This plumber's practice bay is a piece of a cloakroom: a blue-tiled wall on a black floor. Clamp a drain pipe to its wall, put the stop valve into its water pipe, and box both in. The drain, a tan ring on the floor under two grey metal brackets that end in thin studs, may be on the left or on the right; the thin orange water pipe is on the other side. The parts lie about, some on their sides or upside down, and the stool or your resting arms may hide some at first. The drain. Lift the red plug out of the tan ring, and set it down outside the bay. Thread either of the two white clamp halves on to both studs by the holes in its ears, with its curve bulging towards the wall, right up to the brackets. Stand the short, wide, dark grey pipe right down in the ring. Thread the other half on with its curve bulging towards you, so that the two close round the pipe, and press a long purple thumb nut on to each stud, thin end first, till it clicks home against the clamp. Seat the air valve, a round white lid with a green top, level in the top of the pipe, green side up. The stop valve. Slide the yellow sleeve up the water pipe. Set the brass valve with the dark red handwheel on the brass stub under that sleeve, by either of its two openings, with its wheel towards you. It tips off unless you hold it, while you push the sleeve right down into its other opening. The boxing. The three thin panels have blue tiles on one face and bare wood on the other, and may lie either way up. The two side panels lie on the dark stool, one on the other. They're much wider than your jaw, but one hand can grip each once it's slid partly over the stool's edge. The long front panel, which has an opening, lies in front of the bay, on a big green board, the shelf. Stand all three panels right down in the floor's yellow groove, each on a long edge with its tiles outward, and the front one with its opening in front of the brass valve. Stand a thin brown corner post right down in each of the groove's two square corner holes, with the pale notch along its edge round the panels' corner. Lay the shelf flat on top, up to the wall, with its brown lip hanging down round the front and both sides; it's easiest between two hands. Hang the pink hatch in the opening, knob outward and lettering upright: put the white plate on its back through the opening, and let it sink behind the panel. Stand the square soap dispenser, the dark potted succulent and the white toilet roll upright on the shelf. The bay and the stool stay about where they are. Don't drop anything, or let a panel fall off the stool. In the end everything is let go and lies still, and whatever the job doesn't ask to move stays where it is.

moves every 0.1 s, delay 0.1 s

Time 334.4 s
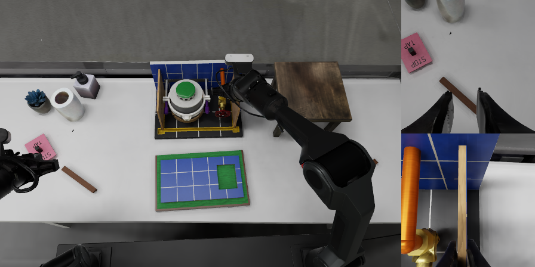C566 R526681366499584554600499503006 L408642297491581558599500515020

R501508504
R501505503
R501504503
R501504503
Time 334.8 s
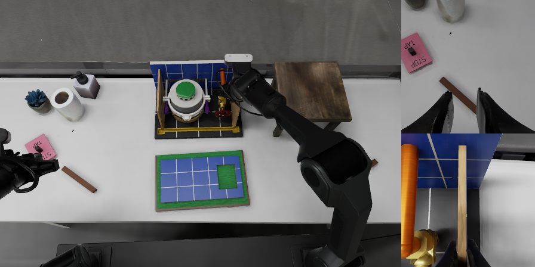C566 R526682367499585552600499503006 L408642297491581558599500515020

R501504503
R501504503
R501504502
R500503502
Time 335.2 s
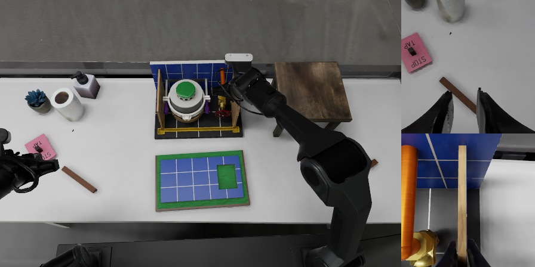C566 R526682367499585552600499503006 L408642297491581558599500515020

R500503502
R500503501
R500503501
R500503501
R500502501500501500522
R500502501500501500522
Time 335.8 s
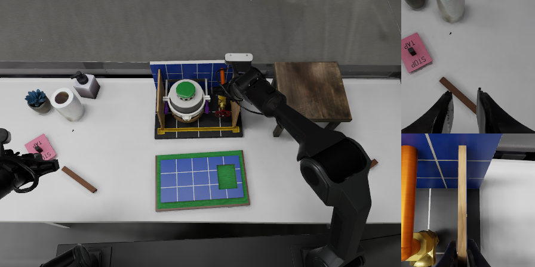C566 R526683367499586552600499503008 L408642297491581558599500515020

R500501500500500500515
R500496499
R500494498
R500494498
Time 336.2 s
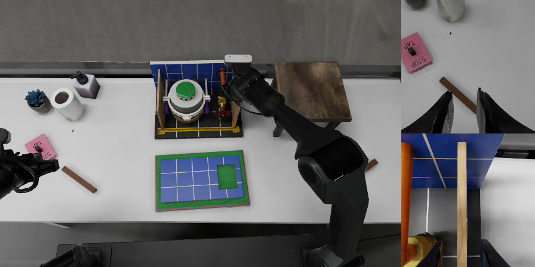C566 R526685368499586551600499503026 L408642297491581558599500515020

R500495498
R499487493
R498481488
R499470479
R500463472
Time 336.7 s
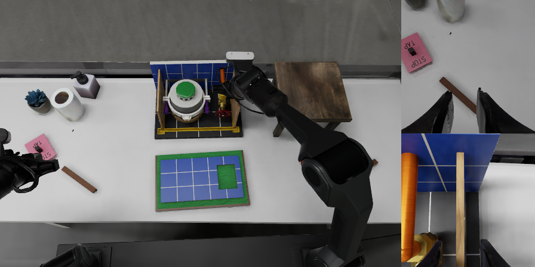C566 R527681368498585553600500503026 L408642297491581558599500515020

R500472462495500500500
R501485455492499500500
R501498454490499500500
R501505453489499499500
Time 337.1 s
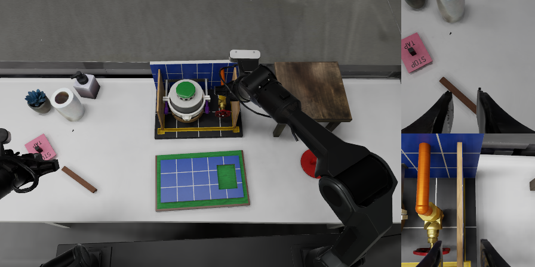C566 R527668356498586551600501503026 L408642297491581558599500515020

R502507453488498499500
R502508453488498499500
R504510452488498499508
R504512451487498498508
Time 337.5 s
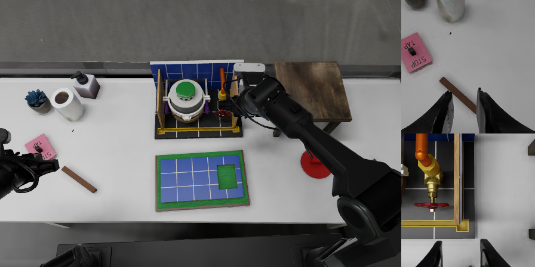C566 R529667342497590544600502503028 L408642297491581558599500515020

R505513452487498498505
R503520453485498498500
R501527453484498498500
R500531455483497497500
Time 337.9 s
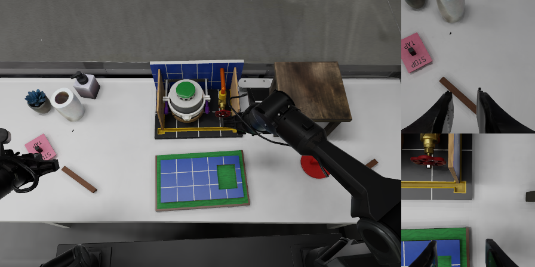C566 R531668329496593535600503504034 L408642297491581558599500515020

R497537458482497497500
R494542462482497496500
R493543466482498496500
R495536474485498496500
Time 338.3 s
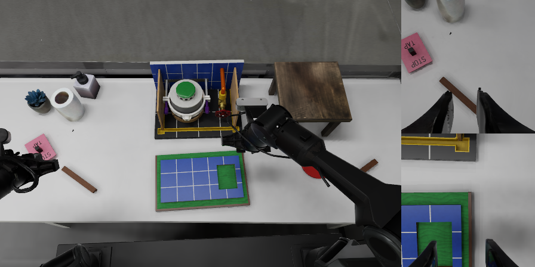C566 R530675318496597524600503506034 L408642297491581558599500515020

R496535477486499497500
R496534478487499497500
R496533477487499496500
R497531478487499496500
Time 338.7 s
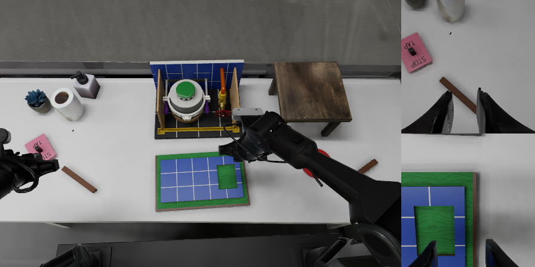C566 R529681313496599516600503506034 L408642297491581558599500515020

R498528480488499496500
R499526482489499497500
R500525482489499497500
R500525482489499496500
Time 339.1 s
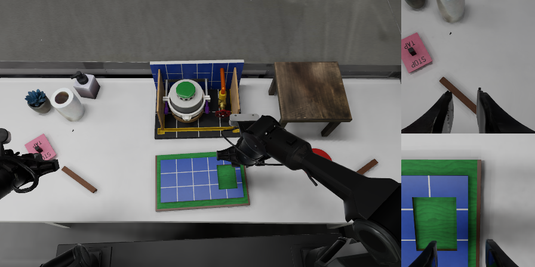C566 R528684311496599512600503506034 L408642297491581558599500515020

R500525481489499496500
R500524482489499496500
R501521483490499496500
R501519485490499496500
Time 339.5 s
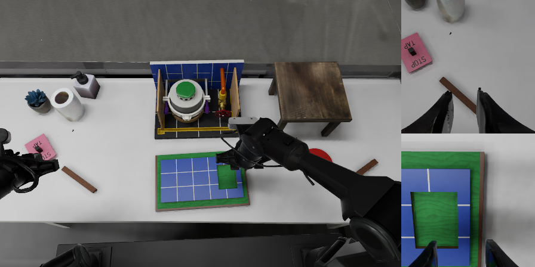C566 R528687309497600509600503506034 L408642297491581558599500515020

R502518486491499496500
R502517486491499496500
R502517486491499496500
R502517486491499496500
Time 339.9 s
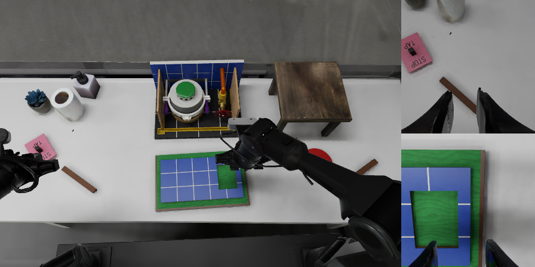C566 R528688309497600508600502506034 L408642297491581558599500515020

R502513488493499497500
R502508491495500498500
R502503494497500499500
R502501496
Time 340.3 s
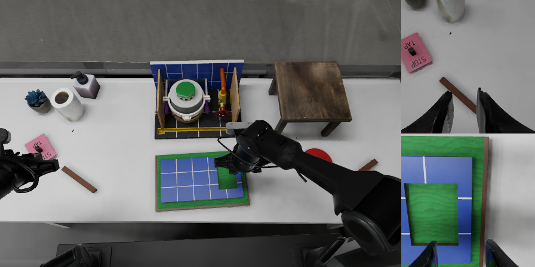C566 R527691307499600503600501507034 L408642297491581558599500515020

R502501498
hold
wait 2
R501511500
R501520500
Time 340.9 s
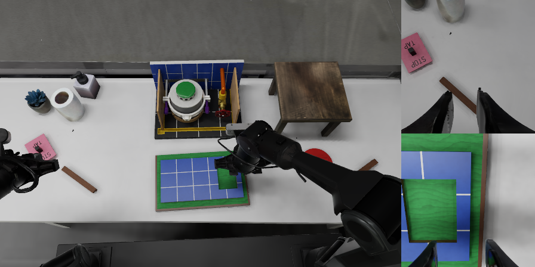C566 R528692306500600502600500507034 L408642297491581558599500515020

R501522501
R498519504
R498516505
R498514505
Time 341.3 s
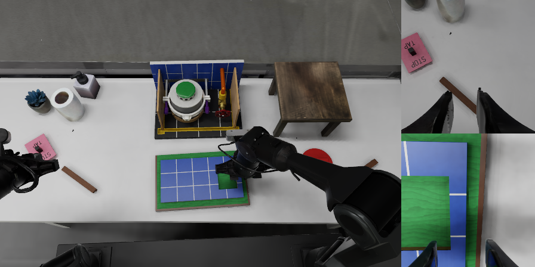C566 R529698304501600500600499508034 L408642297491581558599500515020

R498512504
R498510505
R498509505
R499508505
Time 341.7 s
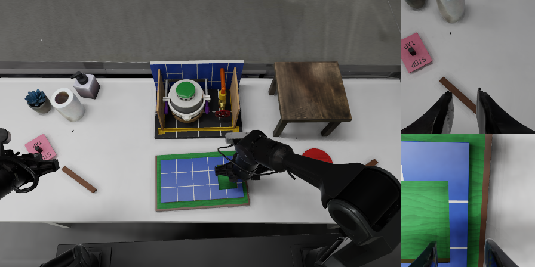C566 R529702304501600500600499508034 L408642297491581558599500515020

R499508504
R499506504
R499503505
R499501505
